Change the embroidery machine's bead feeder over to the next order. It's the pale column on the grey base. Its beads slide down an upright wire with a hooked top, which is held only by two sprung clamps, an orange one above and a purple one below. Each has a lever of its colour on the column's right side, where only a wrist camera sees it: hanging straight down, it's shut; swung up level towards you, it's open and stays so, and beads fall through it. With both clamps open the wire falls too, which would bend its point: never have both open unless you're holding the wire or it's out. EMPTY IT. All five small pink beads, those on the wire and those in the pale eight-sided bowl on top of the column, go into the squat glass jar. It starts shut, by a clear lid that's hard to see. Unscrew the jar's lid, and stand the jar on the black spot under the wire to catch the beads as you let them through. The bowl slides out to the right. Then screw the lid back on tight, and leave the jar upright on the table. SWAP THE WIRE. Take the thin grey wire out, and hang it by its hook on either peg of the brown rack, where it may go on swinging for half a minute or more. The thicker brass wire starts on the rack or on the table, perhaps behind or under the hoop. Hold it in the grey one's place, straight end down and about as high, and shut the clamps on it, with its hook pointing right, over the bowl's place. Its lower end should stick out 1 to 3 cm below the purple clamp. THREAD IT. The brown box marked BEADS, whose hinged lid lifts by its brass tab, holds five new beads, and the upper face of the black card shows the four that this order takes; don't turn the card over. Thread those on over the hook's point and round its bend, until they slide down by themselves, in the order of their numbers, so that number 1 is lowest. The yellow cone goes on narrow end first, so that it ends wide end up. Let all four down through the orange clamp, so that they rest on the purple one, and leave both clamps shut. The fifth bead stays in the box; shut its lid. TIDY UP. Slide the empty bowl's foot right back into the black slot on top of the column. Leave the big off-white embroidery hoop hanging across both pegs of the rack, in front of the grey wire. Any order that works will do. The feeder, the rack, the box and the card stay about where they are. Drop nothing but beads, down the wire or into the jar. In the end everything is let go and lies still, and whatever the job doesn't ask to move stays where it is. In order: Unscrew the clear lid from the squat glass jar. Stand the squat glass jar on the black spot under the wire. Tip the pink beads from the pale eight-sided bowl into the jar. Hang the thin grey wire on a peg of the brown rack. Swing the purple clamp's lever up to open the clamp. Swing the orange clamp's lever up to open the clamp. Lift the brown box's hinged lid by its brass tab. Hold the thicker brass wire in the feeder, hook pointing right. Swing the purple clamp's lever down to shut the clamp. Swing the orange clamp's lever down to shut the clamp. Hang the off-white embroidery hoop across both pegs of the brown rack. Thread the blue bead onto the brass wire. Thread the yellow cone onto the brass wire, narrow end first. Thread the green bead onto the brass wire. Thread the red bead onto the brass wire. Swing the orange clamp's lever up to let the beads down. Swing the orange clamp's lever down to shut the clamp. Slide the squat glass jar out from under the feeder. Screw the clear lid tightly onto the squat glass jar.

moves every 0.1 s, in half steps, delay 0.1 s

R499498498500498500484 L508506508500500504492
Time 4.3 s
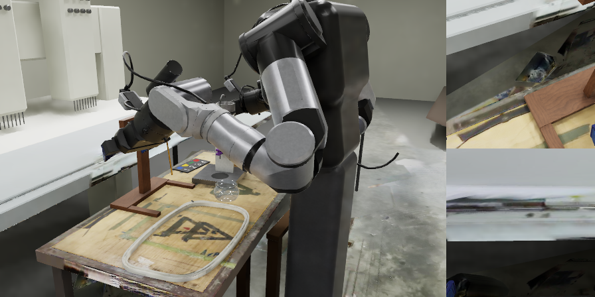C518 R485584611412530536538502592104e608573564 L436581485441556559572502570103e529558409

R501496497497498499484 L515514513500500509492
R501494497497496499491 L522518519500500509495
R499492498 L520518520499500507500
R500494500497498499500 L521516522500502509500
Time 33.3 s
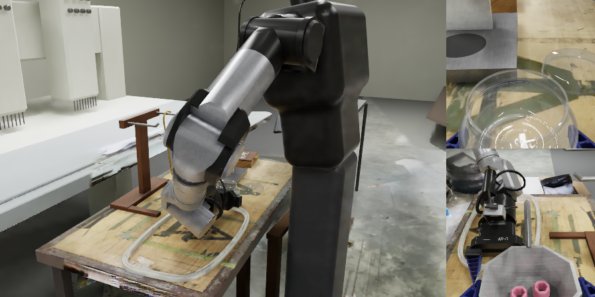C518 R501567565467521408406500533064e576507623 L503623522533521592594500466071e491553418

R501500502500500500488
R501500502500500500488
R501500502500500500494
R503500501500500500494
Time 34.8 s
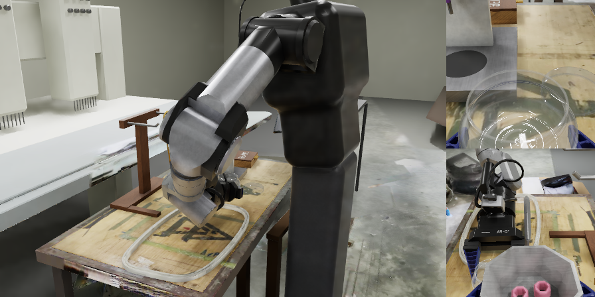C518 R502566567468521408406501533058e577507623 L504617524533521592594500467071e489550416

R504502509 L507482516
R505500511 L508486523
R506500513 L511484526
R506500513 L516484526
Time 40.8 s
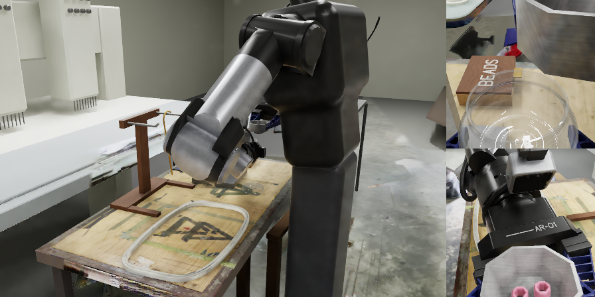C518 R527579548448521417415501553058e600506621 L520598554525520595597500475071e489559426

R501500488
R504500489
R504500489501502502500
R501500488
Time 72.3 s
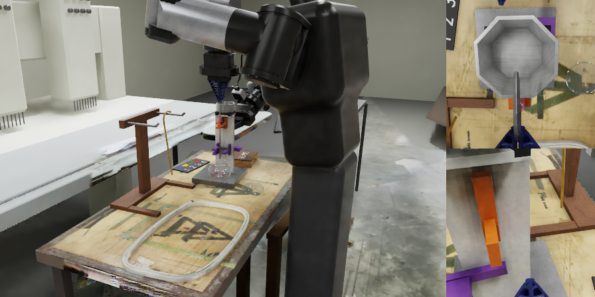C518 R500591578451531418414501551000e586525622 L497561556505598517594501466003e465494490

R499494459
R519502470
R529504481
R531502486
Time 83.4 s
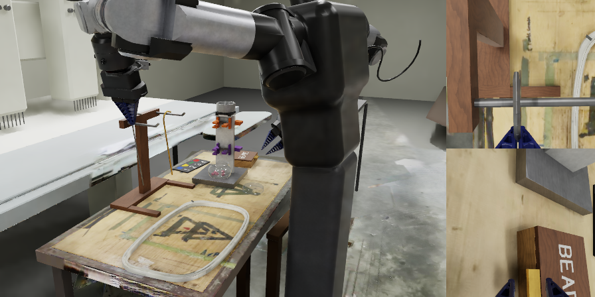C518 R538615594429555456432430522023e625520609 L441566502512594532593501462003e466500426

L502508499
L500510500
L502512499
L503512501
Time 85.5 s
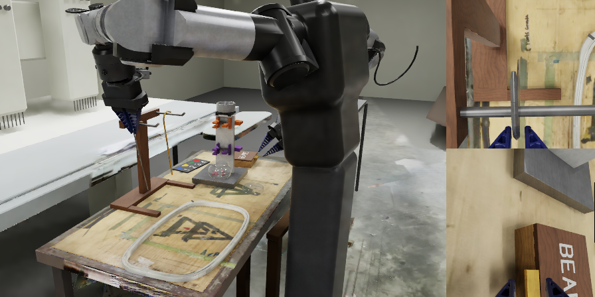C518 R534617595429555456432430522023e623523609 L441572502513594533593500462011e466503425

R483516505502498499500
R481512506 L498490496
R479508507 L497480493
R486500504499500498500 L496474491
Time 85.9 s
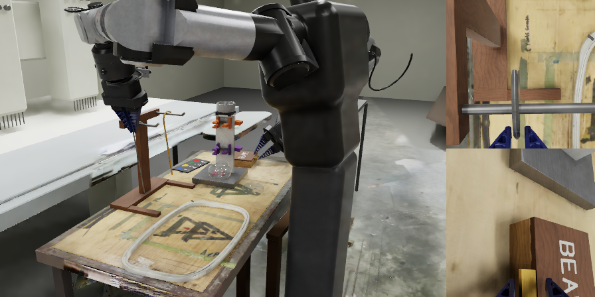C518 R530620596429555455432430521023e620527610 L441570501513593533593500462011e466503425

R497494503498500496500 L495472494
R501492502 L494470492
R498490501500500496500 L496470491
R500490500 L497472493
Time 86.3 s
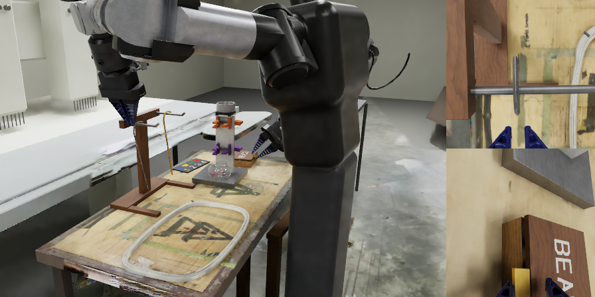C518 R529619596430556455431431522023e619526611 L440565499513593533593500462011e467501424

R498486501498500496500 L501480508e494508507
R498486501498500495500 L507486521e490514513
R498486501499500494500 L513492525
R498486501499500494500 L513492525
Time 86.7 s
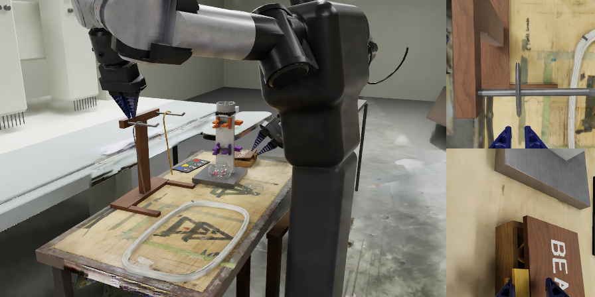C518 R529616597432558454429434523023e618522613 L441561501513593533593500463011e466501426

R498486501499498494500 L512490527
R498488501 L511490524
R498488501500500496500 L511496524
R496488502498500495500 L513500525500502500500
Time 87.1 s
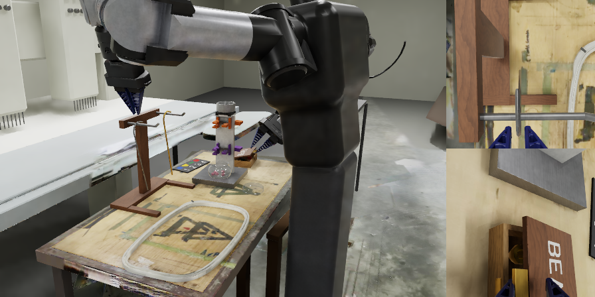C518 R528614597435560454426437523023e616518614 L443559506513593534593501463011e464502429

R494486501498500495500 L514500527
R495486502499500494500 L513500525
R496486502499498494500 L514500527
R496488502499498494500 L514500527
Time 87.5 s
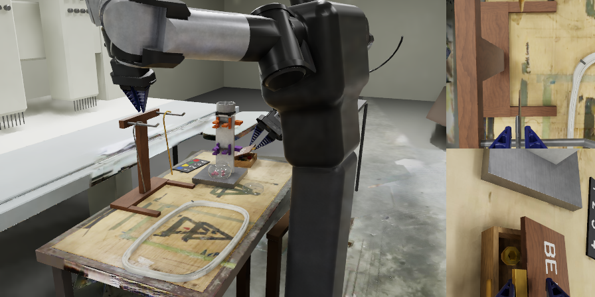C518 R527611597437562453424440524023e614514616 L445559512513593534593501463011e463503432

R496488502499500494500 L514500527499502498500
R496486502499500494500 L513500525
R492486501499500494500 L511502526
R488486503499498494500 L511502526
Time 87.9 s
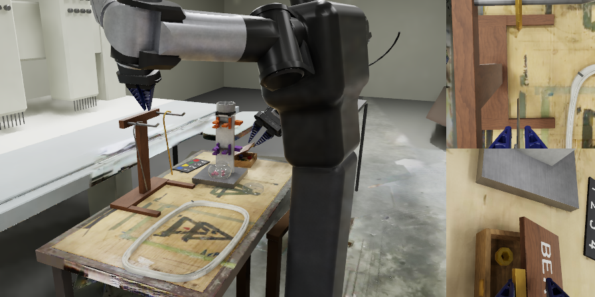C518 R526608597440564452421444525023e612511617 L448559517514593534592500462011e461504436

R488484503499498492500 L511502526
R489484505499500492500 L511502526
R489484505499500494500 L511502526
R489484505497498493500 L511502526
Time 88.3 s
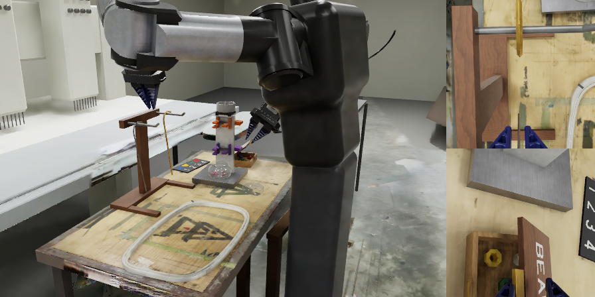C518 R523605598443566451418449526023e609508618 L450559523514593534592500462011e459505441

R489484505497498493500 L511502526
R490490507 L510502517
R487492506499500494500 L508502512
R482490508497500488500 L506502513
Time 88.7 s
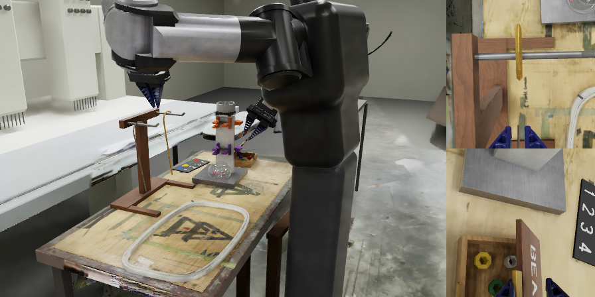C518 R521603599447568449416454526023e607507619 L452559527514593534592500462011e458506445

R473484508498500490500 L506502515
R474486510498500490500 L506500513
R475488509498498490500 L505500511
R482490508499500494500 L504502509
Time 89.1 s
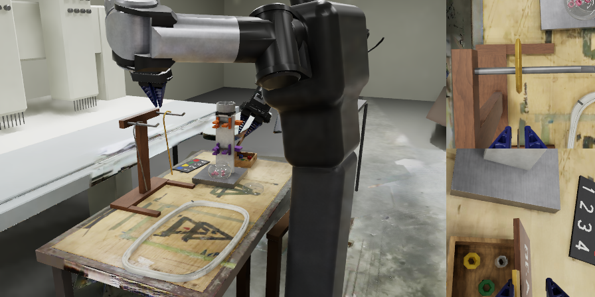C518 R516600600453571448412462528023e603508621 L453559530514593534592500462011e458506447

R479494507499500492500 L502502504
R479498507497500488500
R470494511498500490500
R473496512498500490500
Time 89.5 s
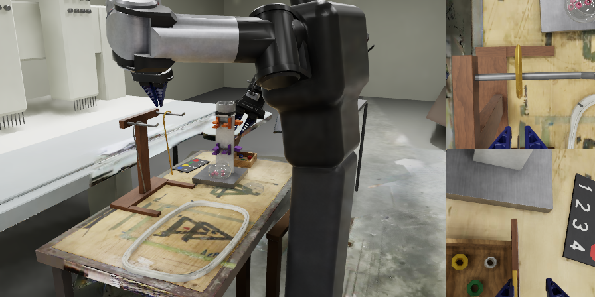C518 R512599602458573446409468528023e598511622 L454560531514593534592500462011e458506448

R472496510498500490500
R479498507499500492500
R480500509497500493500
R478504510496500491500
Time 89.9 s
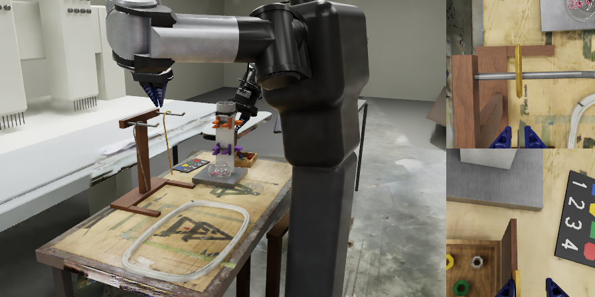C518 R507598603463575445408475529023e591514623 L454560531514593534592500462011e457506448

R472504510498500490500
R472504510498500490500
R480502509499500494500
R481506511
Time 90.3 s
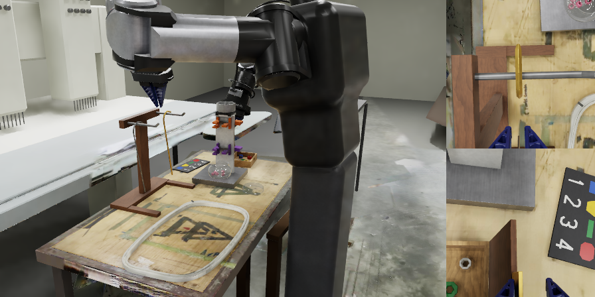C518 R502598605468576443406482529023e583517623 L454560531514593533592500462011e457506448

R478508510
R479508507
R494494505
R507480501
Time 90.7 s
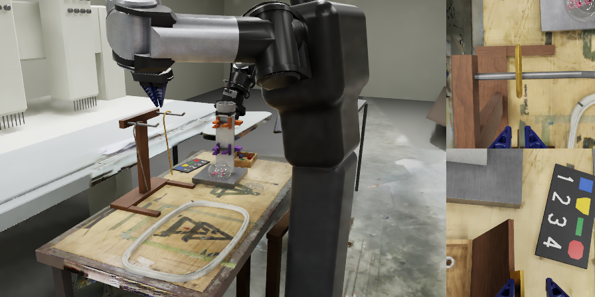C518 R498599606468576443406483529023e579519623 L454560531514593533592500462011e457506448

R511472500
R505482498
R512486497505494496500
R521484497508488494500
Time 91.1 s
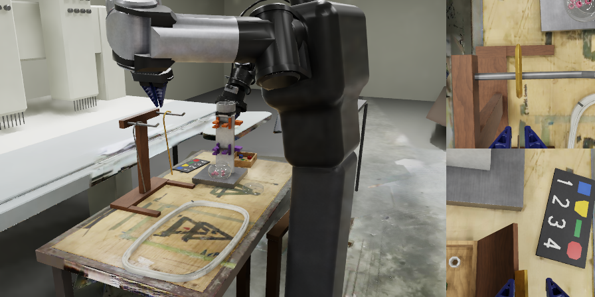C518 R499596606469577443406483528023e580516623 L454560531514593533592500462011e457506448

R519484498509488496500
R525496498513486494500
R531504497516482493500
R529504496516482493500
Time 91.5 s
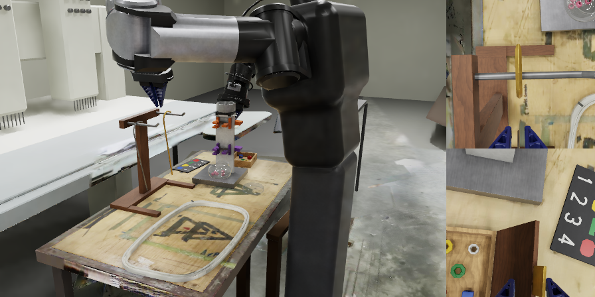C518 R504594605478582447403485518023e580513624 L454560531514593533592500462011e457506448

R527504497515484494500
R525504498515484494500
R525504498515484494500
R518502496509488496500
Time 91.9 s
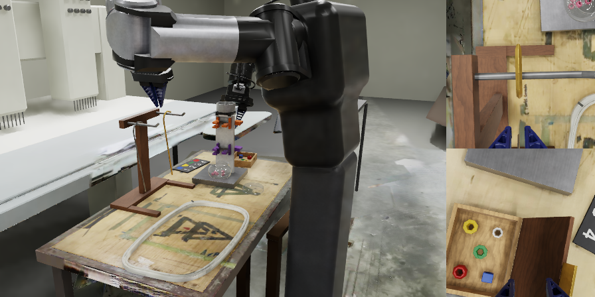C518 R509595605488588455401489505023e580510624 L454560531514593533592500462011e457506448

R517502499509490496500
R520504500511490495500
R518502496509490496500
R517502499507490497500
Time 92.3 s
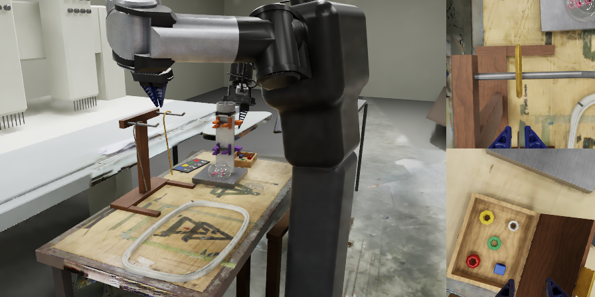C518 R512595604494592461400492496023e580509624 L454560531514593533592500462011e457506448

R515502500507492497500
R513502499507494497500
R511502500505494498500
R512502501505492498500
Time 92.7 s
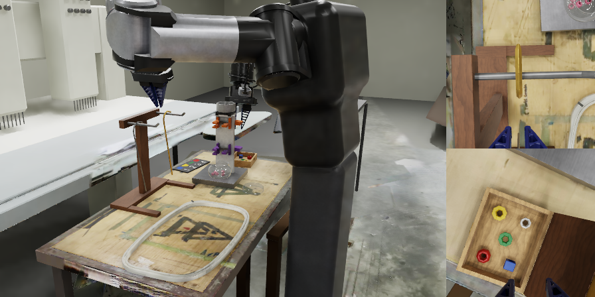C518 R515596604498594465401494491023e580508624 L454560531514593533592500462011e457506448

R513502501507492497500
R513502499507492497500
R513502499505494496500
R513502501505494496500e496484500
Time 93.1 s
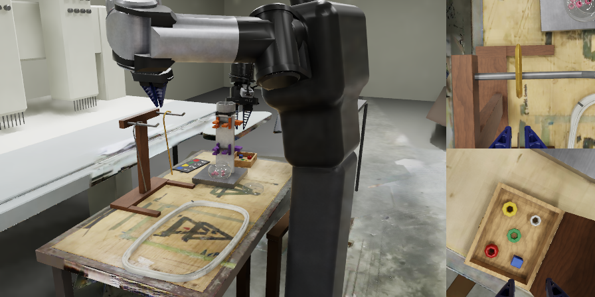C518 R517596604501595469401497485023e580507624 L454560531514593533592500462011e457506448

R511502500505494498500e496482500
R509500500506494499500
R509502500505494498500
R511502500505494498500
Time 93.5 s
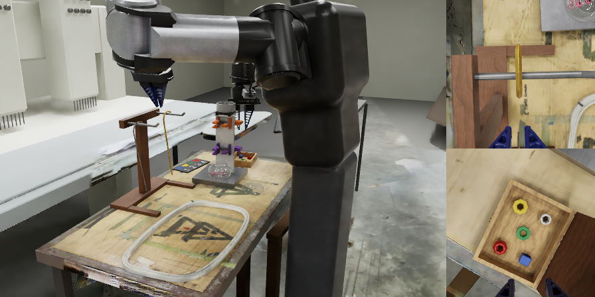C518 R519596604504596473402499481023e579505623 L454560531514593533592500462011e457506448

R510502498505494498500
R507502497
hold
hold
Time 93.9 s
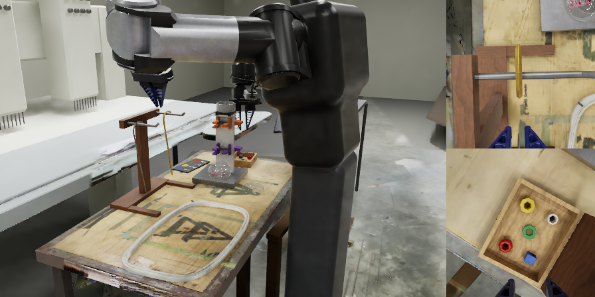C518 R520597604506597476402501478023e579505623 L454560531514593533592500462011e457506448

hold
hold
hold
hold
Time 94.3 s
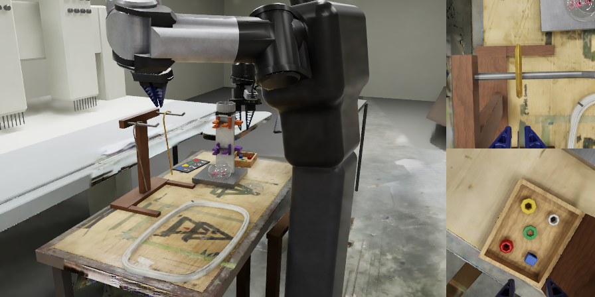C518 R520597604506597476402501478023e579505623 L454560531514593533592500462011e457506448

hold
hold
hold
hold
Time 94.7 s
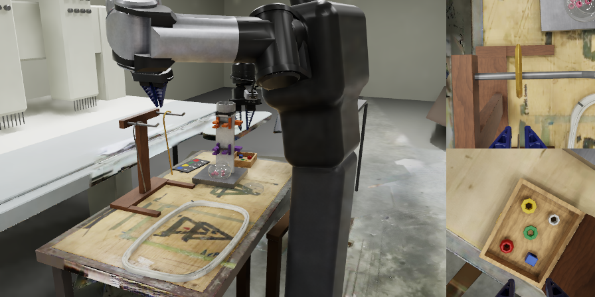C518 R520597604506597476402501478023e579505623 L454560531514593533592500462011e457506448

hold
hold
hold
hold
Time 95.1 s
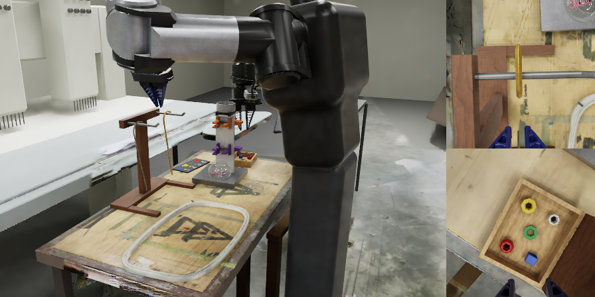C518 R520597604506597476402501478023e579505623 L454560531514593533592500462011e457506448

hold
hold
hold
hold
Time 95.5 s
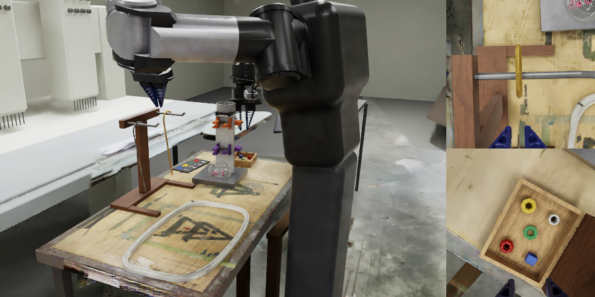C518 R520597604506597476402501478023e579505623 L454560531514593533592500462011e457506448

hold
hold
hold
hold
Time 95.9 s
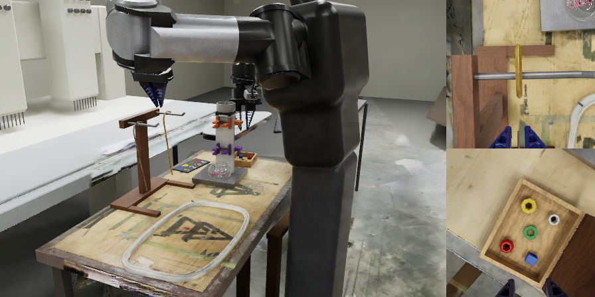C518 R520597604506597476402501478023e579505623 L454560530514593533592500462011e457506448

hold
hold
hold
hold
hold
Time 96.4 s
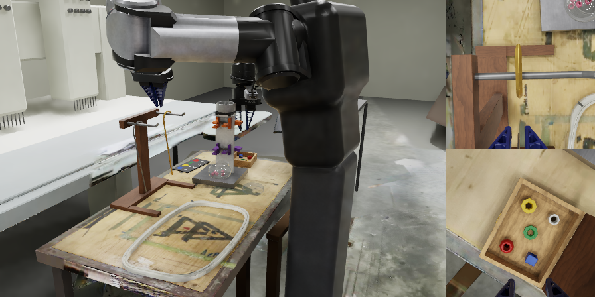C518 R520597604506597476402501478023e579505623 L454560530514593533592500462011e457506448

hold
hold
hold
hold
hold
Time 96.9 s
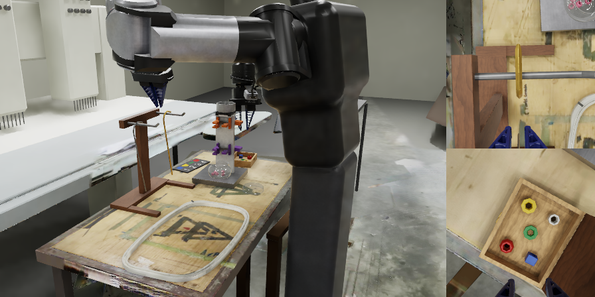C518 R520597604506597476402501478023e579505623 L454560530514593533592500462011e457506448

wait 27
L502508504
L503516507
L505522506
L507520506
L505518506
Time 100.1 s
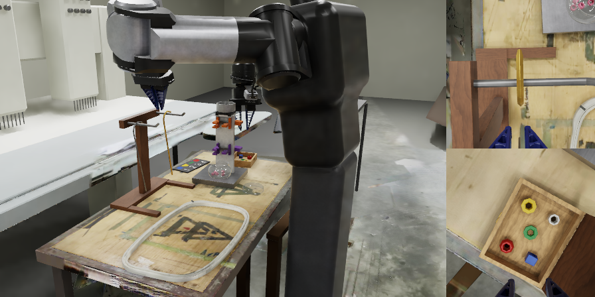C518 R520597604506597476402501478023e579505623 L454562532514593534592500462011e457508449

L504518505
L503516503
L503512503
L503512503
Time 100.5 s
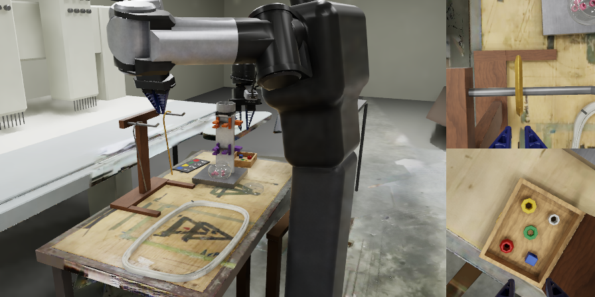C518 R520597604506597476402501478023e579505623 L455565533514593534592500462011e457509449

L503512503
L503512503
L503512503
L503512503
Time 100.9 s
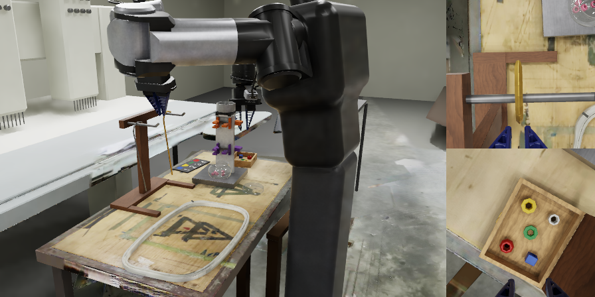C518 R520597604506597476402501478023e579505623 L455567534514593534592500462011e457510450

L503510501
L503510501
L503512503
L503512503
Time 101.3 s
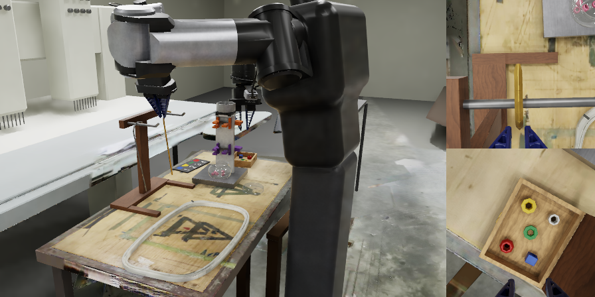C518 R520597604506597476402501478023e579505623 L455569534514593534592500462011e457511450

L503512503
L503510501
L503510501
L501510502
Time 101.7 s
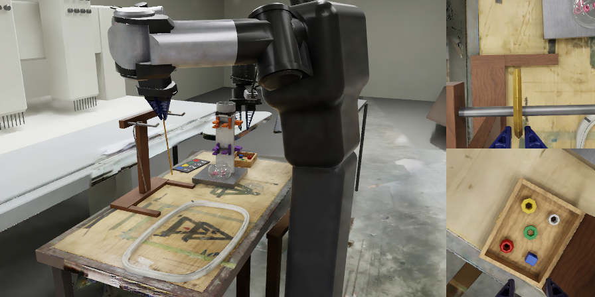C518 R520597604506597476402501478023e579505623 L456570535514593534592500462011e457511450

L503506501
hold
hold
hold
L500502500498500501488
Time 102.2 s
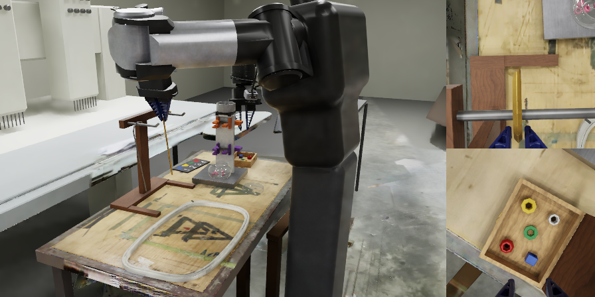C518 R520597604506597476402501478023e579505623 L456571535514593533592500462011e457512451

L500502500498500501488
L500500500500500500495
L499500498500500500495
L499500498500500500495
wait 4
R499500498496504500494 L500492500
R499500494492506501494 L500486500
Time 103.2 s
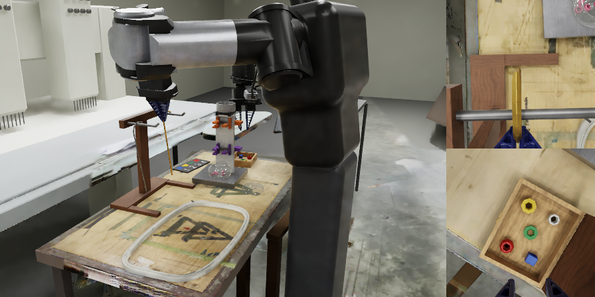C518 R520597604506597475402501478023e579505623 L456571535514593533592500462005e457511451

R498500490488508503488 L504476500
R498498486486510502490 L508472499
R497498488486510502492 L512470497
R498500490488508503494 L509476496
